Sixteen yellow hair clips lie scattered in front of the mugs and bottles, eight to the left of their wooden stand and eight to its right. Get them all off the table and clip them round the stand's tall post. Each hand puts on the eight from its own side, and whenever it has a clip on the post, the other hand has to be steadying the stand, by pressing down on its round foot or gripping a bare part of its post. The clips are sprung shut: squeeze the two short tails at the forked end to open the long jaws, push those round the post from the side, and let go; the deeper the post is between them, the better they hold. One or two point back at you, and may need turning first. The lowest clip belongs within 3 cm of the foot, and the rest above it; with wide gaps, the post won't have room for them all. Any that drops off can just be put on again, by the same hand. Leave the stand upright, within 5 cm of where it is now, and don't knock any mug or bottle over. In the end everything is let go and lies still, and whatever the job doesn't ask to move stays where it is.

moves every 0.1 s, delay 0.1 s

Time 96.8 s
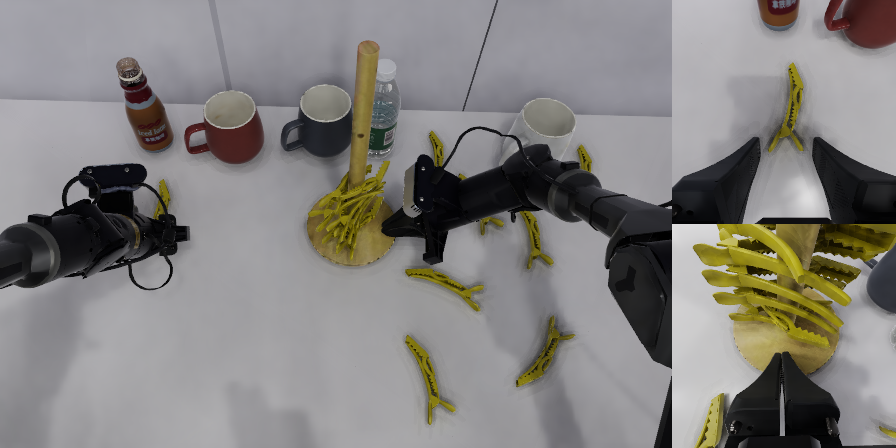C558 R523673354429570505506498600000 L433670350496584554600499507054

R505516495497500497500
R505516495497500497500
R505516495498500497500
R505516495498500497500
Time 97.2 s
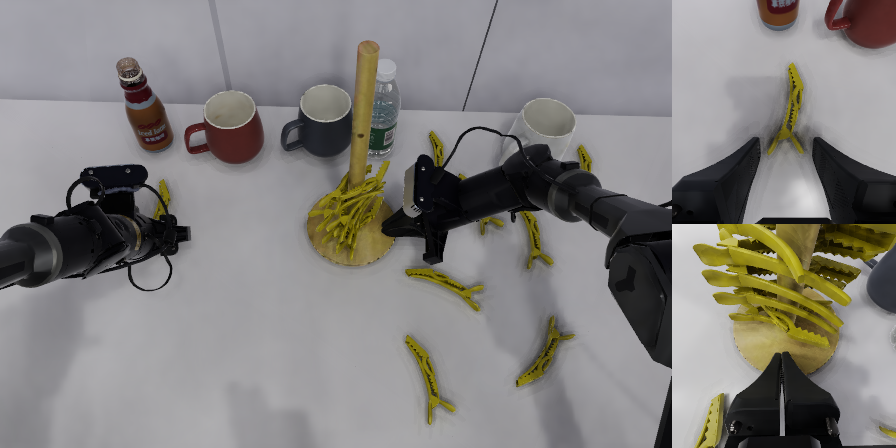C558 R523673354429570505506498600000 L433670351497584554600499508054

R506516495497500497500
R506516495497500497500
R505516495498500497500 L500500500500501500460
R505516495498500497500 L500500500500501500460
R505516495497500497500 L500492500501501501460
R505516495497500497500 L501485500501500501477
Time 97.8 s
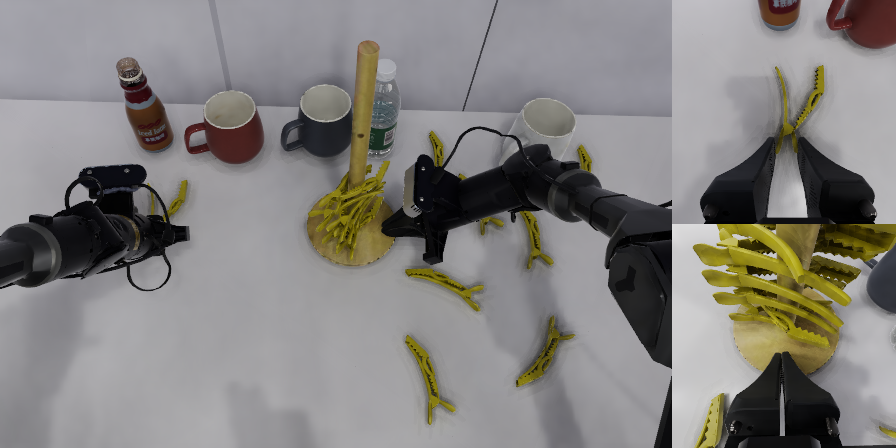C558 R523673354429570505506498600000 L432670351497584555600499507023

R505516495497500497500 L509470495501502500478
R505516495498500497500 L517457492501504500478
R505516495498500497500 L536448486500508500490
R505516495497500497500 L549445481500511499490
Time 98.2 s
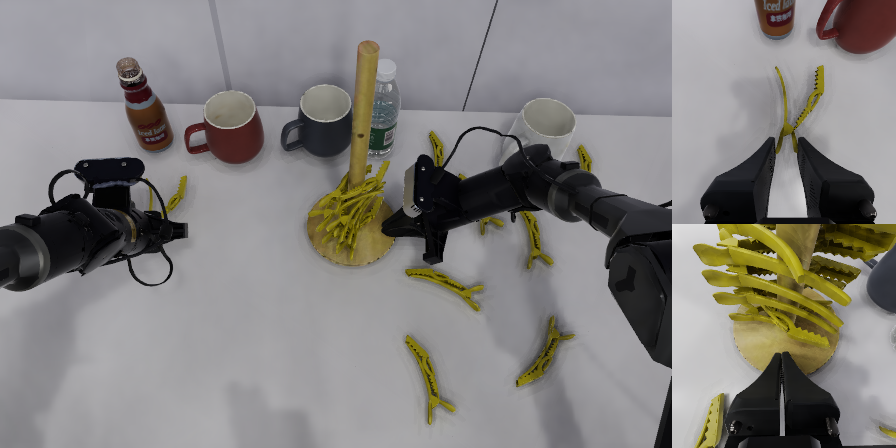C558 R523673354429570505506498600000 L433665349497584554600500506023

R505516495497500497500 L557448476500513499490
R505516495497500497500 L560451473500513498490
R505516495498500497500 L562456471500514499490
R505516495498500497500 L563458470500514499490
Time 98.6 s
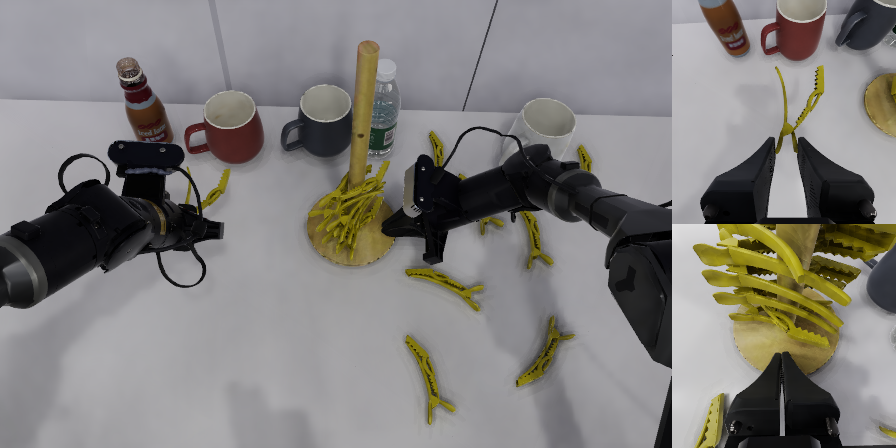C558 R523673354429570505506498600000 L452647341505584554599501490023

R505516495497500497500 L566463469500513498490
R505516495498500497500 L567467468500512498490
R505516495497500497500 L568473471500511498490
R505516495497500497500 L568478474500511498490
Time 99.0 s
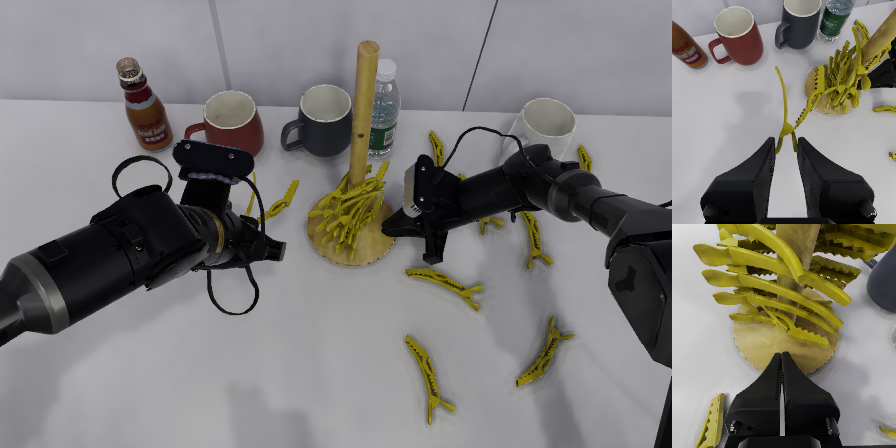C558 R523673354429570505506498600000 L471638332513584552597500476023

R505516495498500497500 L554488487500508499490
R505516495498500497500 L540496498500506500490
R505516495497500497500 L523499505
R506516495497500497500 L514500507
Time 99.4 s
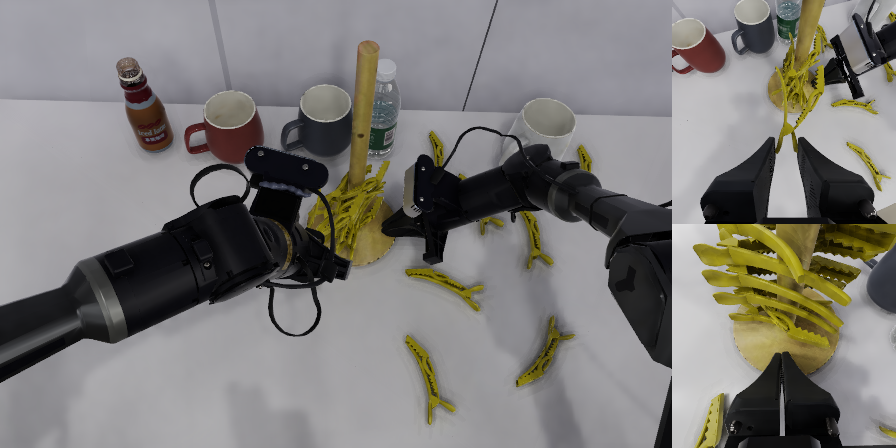C558 R523673354429570505506498600000 L490635327520584550594498465023

R506516495498500497500 L508498505
R505516495498500497500 L505496503
R505516495497500497500 L504494501
R505516495498500497500 L503494501
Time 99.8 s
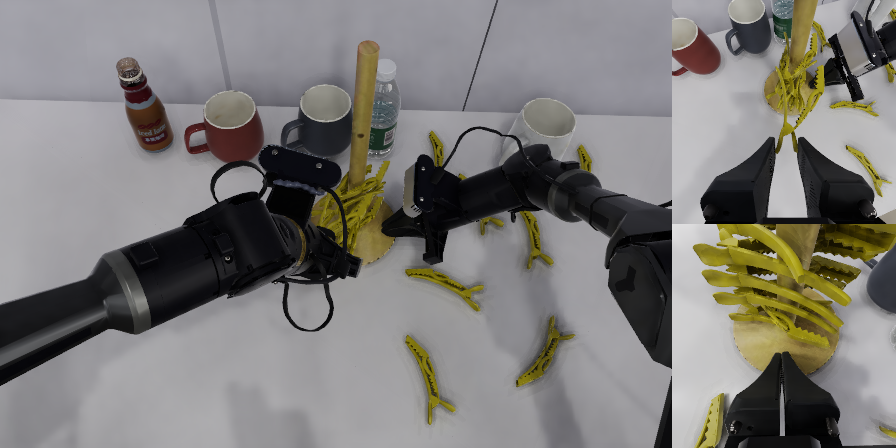C558 R523673354429570505506498600000 L492636328519585550594499465023

R505516495498500497500 L503494501
R505516495497500497500 L502495500
R505516495498500497500 L501497500
R505516495498500497500
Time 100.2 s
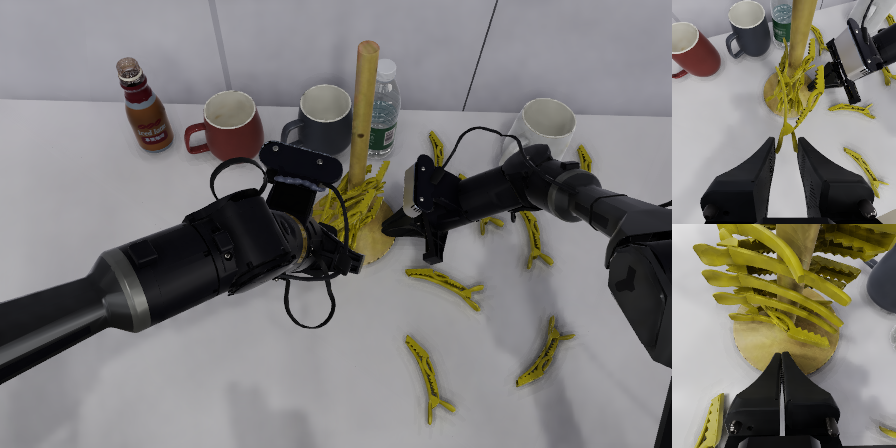C558 R523673354429570505506498600000 L493635329520584550594498465023

R505516495497500497500
R505516495498500497500
R505516495497500497500
R505516495498500497500
R505516495498500497500
R506516495497500497500 L502500506
R506516496497500497500 L505501513
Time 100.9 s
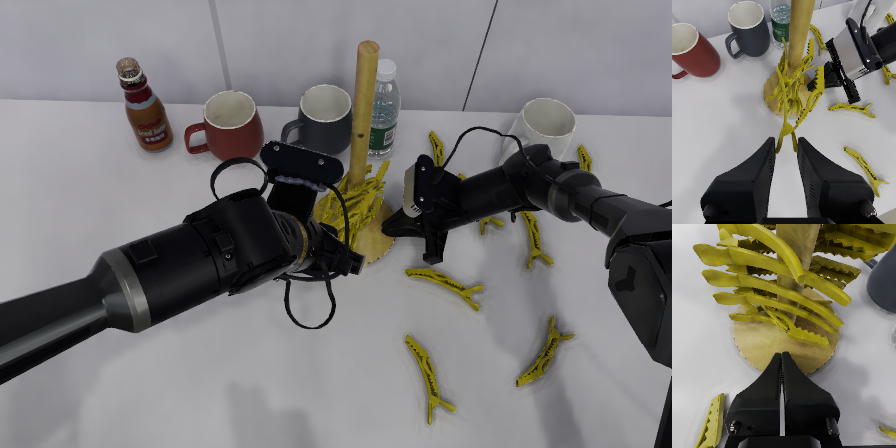C558 R523673354429570505506498600000 L493635329520584550594499465022

R505516495497500497500 L508502522
R505516495498500497500 L508504529
R505516495498500497500 L508505532
R505516495497500497500 L507505531
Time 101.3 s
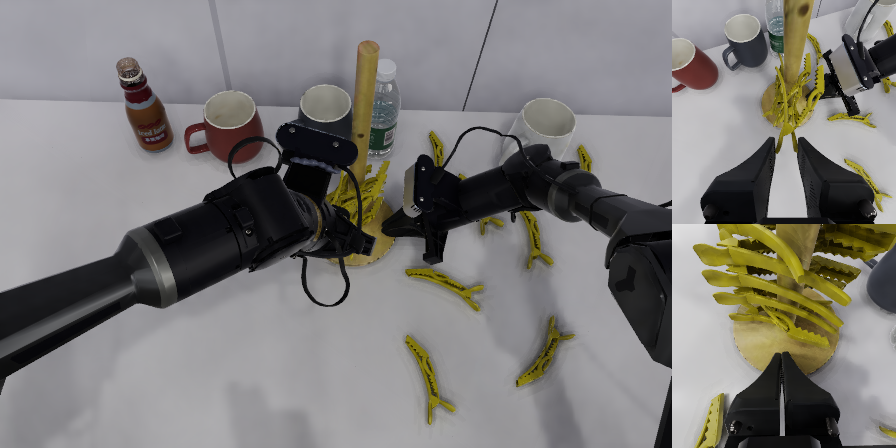C558 R523673354429570505506498600000 L497634336520583551593500463022

R505516495497500497500 L506505526
R505516495497500497500 L505504522
R505516495498500497500 L503504515
R505516495498500497500 L501504510499499499490
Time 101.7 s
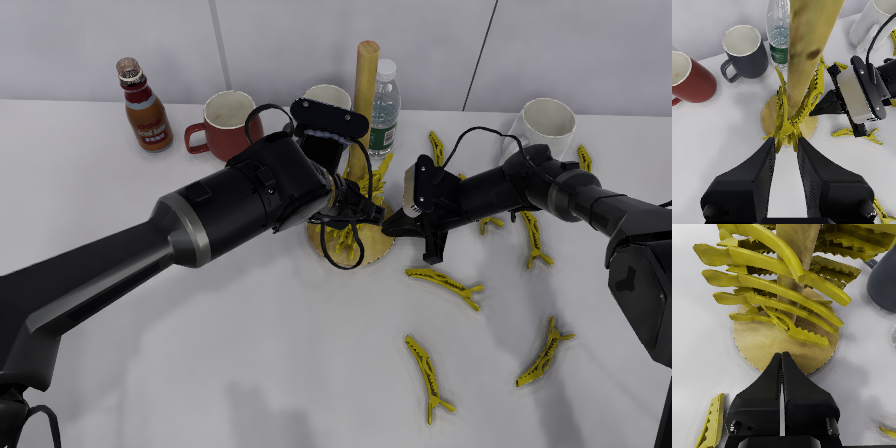C558 R523673354429570505506498600000 L499635344520583551593500463022

R505516495497500497500 L500503505
R505516495497500497500 L499502503
R505516495497500497500 L499502503
R505516495498500497500 L499502502
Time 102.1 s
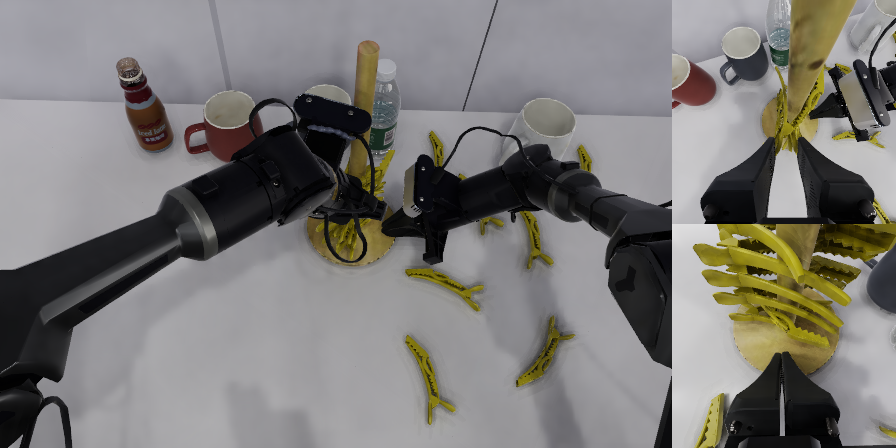C558 R523673354429570505506498600000 L500636345520584551593500463022

R505516495498500497500 L499502502
R505516495497500497500 L499502502
R505516495497500497500 L500502502500499499516
R505516495498500497500 L500501501500499499516
R505516495498500497500 L498500494500500499513
R506516495497500497500 L495500486
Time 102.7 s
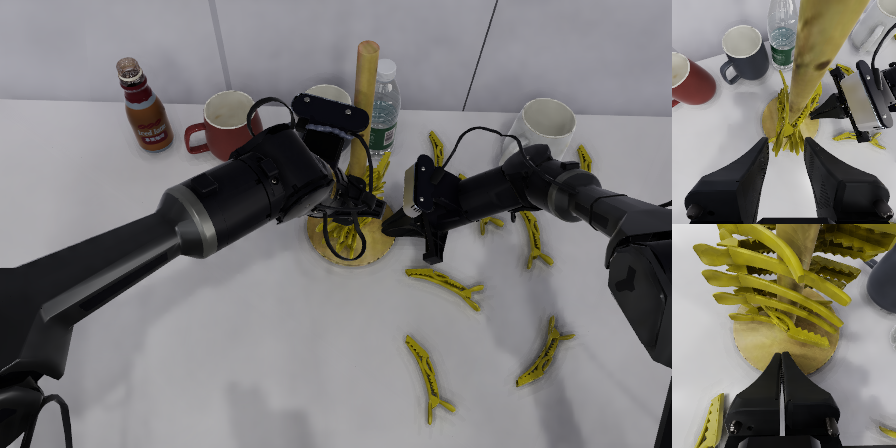C558 R523673354429570505506498600000 L499636346520584551593500464037

R503505498498500497500 L490508478501506499500
R499495501498500497500 L487515473503513497500
R512490499498501496514 L490522481505521495488
R526487497499501496507 L491526492506525494488
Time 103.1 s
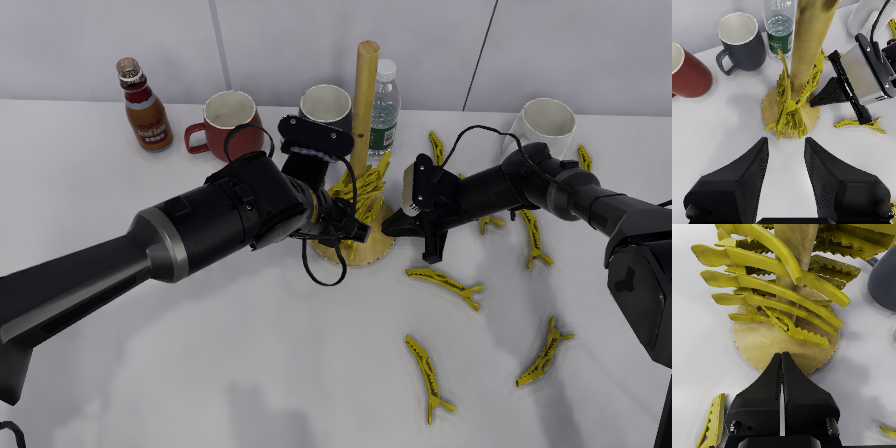C558 R523673354430571505506500600001 L496640340525583549590498457034

R543484482498505492524 L493522504506524494489
R556482469498509489520 L495517508507521494495
R559481459498513486537 L497512510506519496493
R557481457500514485525 L497512510506517497495
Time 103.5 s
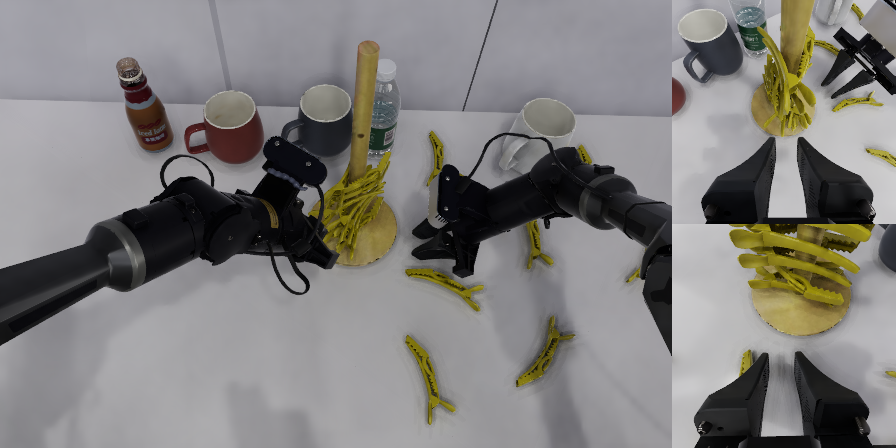C558 R534673347437577503509504599026 L493647341542579545578495437022

R549484462501513486517 L497514510504517498493
R541487467501511488506 L497516510504517498495
R529488478502508493500 L497516512503519498493
R520489486502506496500 L497516512503521497495
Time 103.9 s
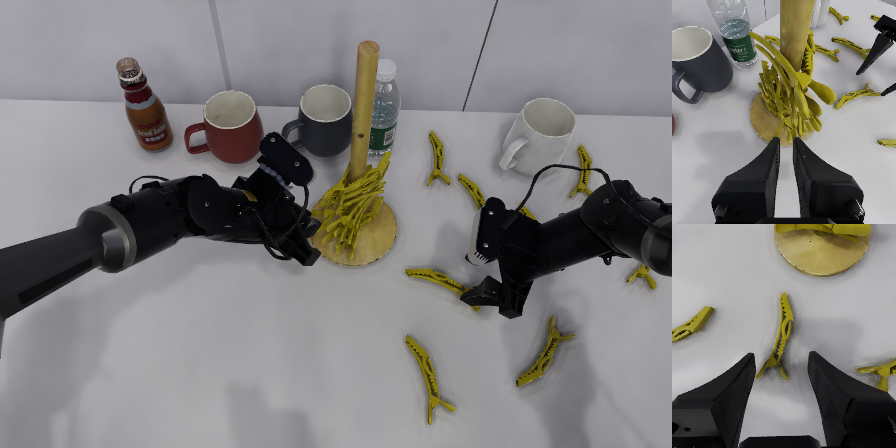C558 R551670331451587507522504597055 L493650346553574541564496423013

R511489496503504498500 L498517516504526494489
R505489501503503500500 L498517520506530492492
R502489504503502501500 L499516522506530492500
R501490504503502501500 L499515521506529492500
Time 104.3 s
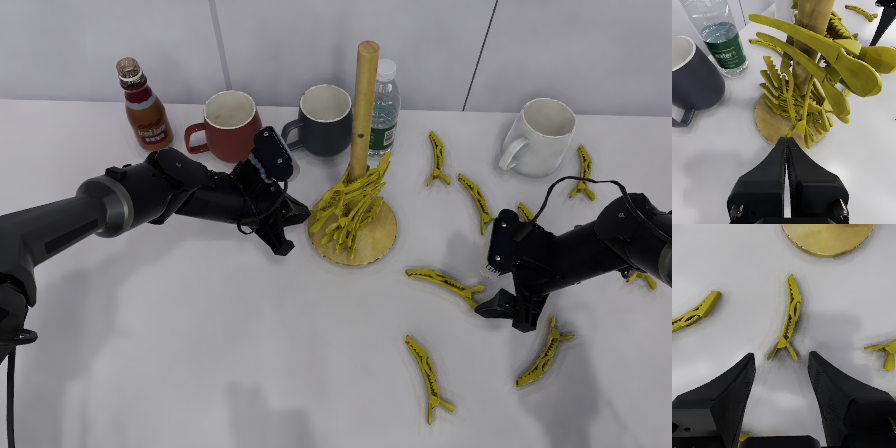C558 R556669327456589508526504597055 L490657354565570530544498410000

R501490504503502501500 L500511515504523494500
R501489504503502501500 L501508508502517495500
R501491504 L503502501500510497500
R500494503 L504500496499506498500
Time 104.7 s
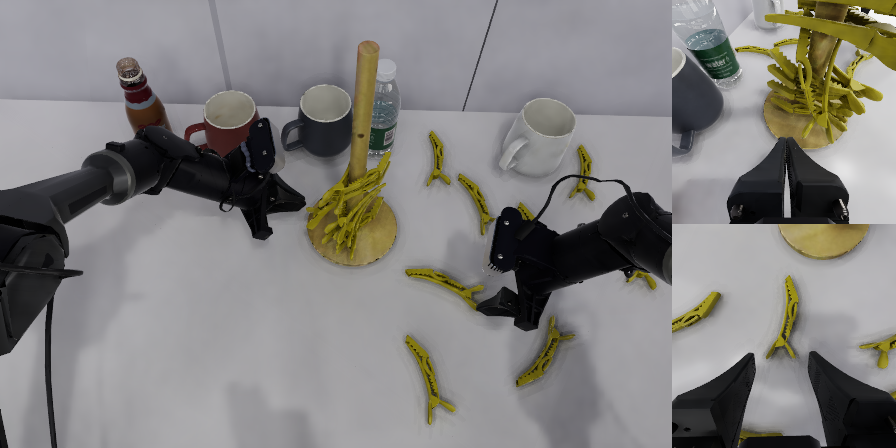C558 R556668327456589510527503596055 L489662362575565517520502402000

R499497502 L504498494499504499500
R499498501 L503499494499503499500
R499498501 L503499494499503499500
L503500494499503499500
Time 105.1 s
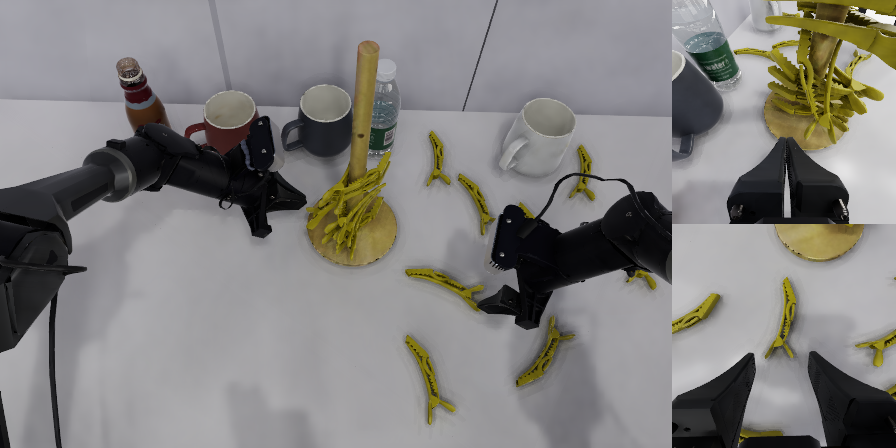C558 R556667327455589511528502596055 L489662363576564515518502402000

L502500495
L502500497
L501500498
hold
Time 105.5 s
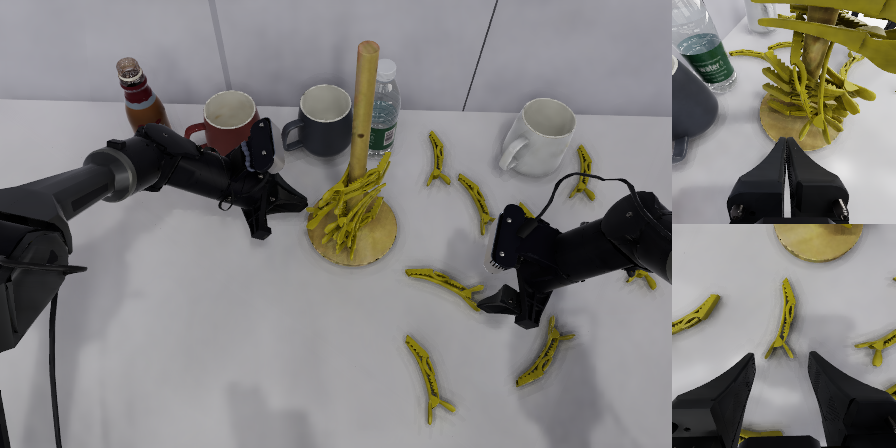C558 R556667327455589511528502596055 L490662362577563513516501401000

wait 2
R494499505501501501500 L497499499
R488499510501502503500 L494498498
R472500522503505507474 L488494494495502493500
R459502532504508510474 L484491489492505486500
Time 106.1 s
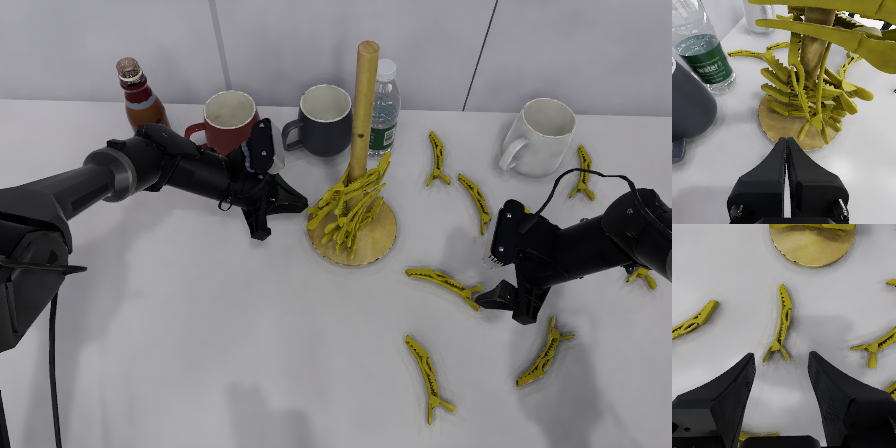C558 R555666329454588513529501596055 L490662361577563512515501401000

R449503540505511513464 L489489484490505482500
R445502544506513515476 L498490482490505481500
R451503540506512514481 L504492485492504485500
R457503535505509511493 L506494488494503490500
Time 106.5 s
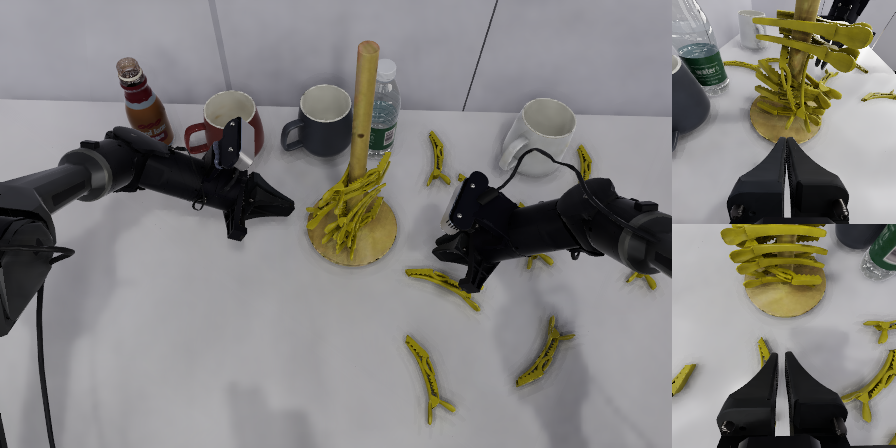C558 R538666342443579525541501591003 L486659357587549502508489401000

R470504525503506507500 L503497493496501494500
R479504517502504503500 L501499496497500497500
R489505508 L500501498
R495506503
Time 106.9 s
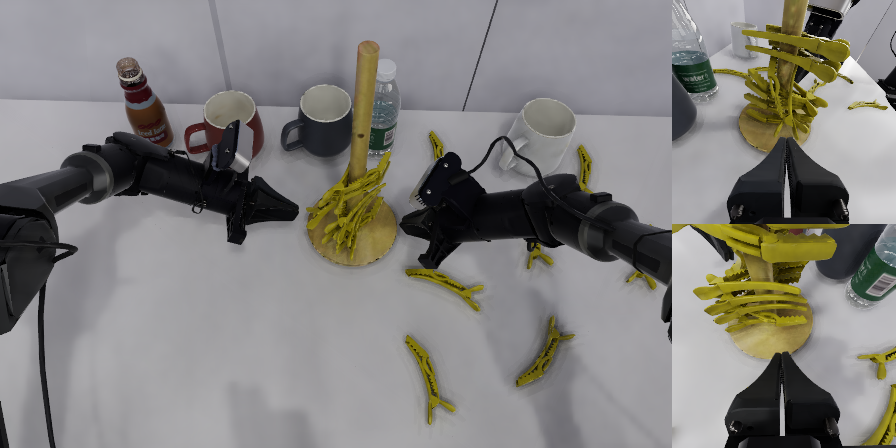C558 R529666350439572532548502588000 L488658355590544498505485401000

R498506501 L499501499499499499540
R498506500 L499500499499499499540
R498507500 L500500499499499499539
R498507500 L500499500499499500519
